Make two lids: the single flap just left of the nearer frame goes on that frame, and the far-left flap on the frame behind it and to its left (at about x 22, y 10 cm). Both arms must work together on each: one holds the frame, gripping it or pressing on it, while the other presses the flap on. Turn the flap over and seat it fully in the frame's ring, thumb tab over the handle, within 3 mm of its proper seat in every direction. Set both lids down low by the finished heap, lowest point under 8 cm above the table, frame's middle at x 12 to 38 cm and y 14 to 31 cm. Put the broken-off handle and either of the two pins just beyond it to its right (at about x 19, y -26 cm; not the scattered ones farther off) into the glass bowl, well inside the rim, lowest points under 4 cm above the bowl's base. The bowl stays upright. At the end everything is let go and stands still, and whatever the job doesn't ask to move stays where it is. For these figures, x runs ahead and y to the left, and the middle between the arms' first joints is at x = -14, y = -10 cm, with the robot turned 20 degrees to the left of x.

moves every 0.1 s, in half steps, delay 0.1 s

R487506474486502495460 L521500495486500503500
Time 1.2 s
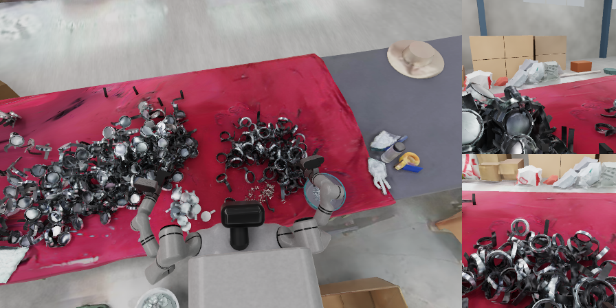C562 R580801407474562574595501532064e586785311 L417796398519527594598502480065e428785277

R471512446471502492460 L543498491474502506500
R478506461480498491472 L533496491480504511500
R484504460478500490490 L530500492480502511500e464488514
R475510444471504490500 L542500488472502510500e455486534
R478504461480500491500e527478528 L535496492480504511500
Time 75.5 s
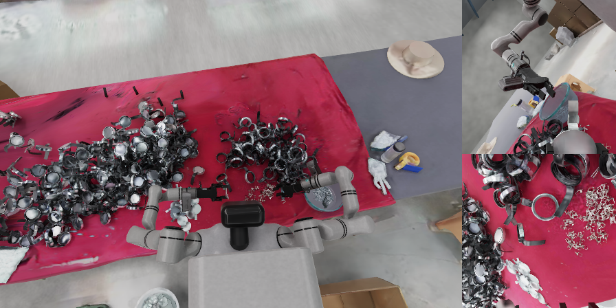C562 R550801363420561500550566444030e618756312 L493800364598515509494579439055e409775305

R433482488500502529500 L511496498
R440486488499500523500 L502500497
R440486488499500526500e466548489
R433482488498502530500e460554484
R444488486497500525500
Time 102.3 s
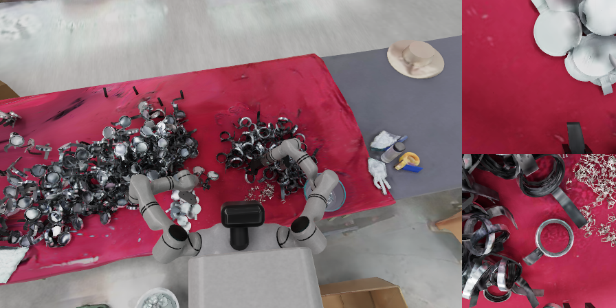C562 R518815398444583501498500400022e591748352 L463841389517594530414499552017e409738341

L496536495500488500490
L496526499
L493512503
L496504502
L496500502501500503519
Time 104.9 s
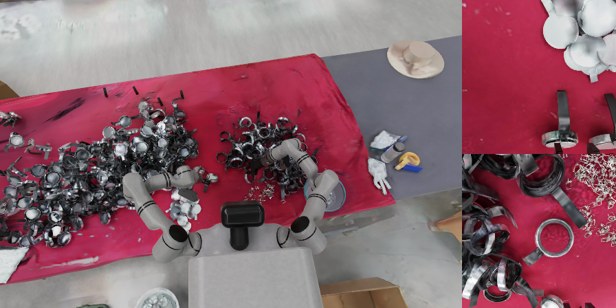C562 R518815398444583501498500400022e591748352 L463824388515594531411499545035e406728340

L493488503
L495488504
L497492505
L496498502
L496498502
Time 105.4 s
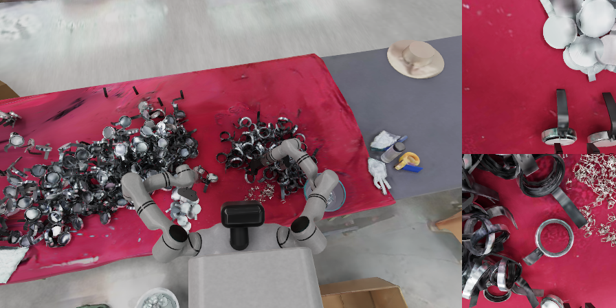C562 R518815398444583501498500400022e591748352 L463822388515594531411499545035e406727340

L495498504
L495498504
L495498504
L495498504
L495498504
L495498504
L498500503
L498500503
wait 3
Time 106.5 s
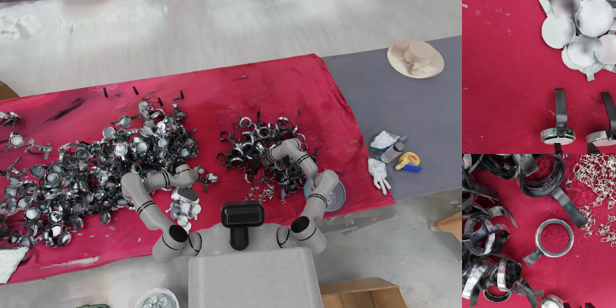C562 R518815398444583501498500400022e591748352 L462822388515594531411499545035e406727340

hold
hold
hold
hold
hold
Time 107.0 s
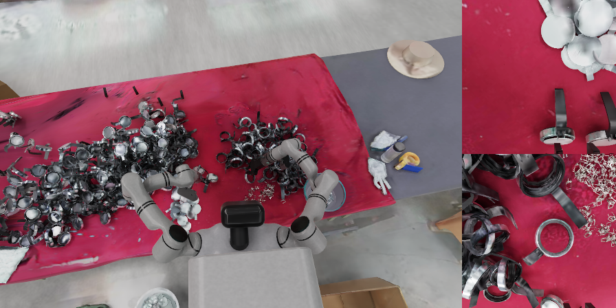C562 R518815398444583501498500400022e591748352 L462822389515594532411499545035e406727340

hold
hold
hold
hold
hold
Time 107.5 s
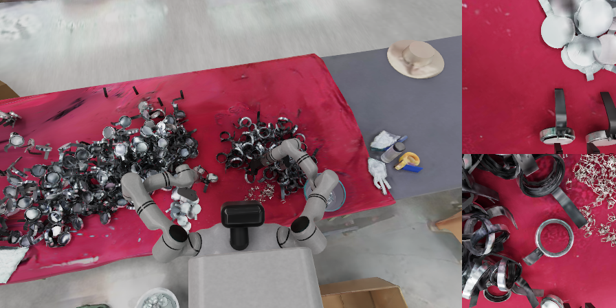C562 R518815398444583501498500400022e591748352 L462822389515594532411499545035e406727340

done
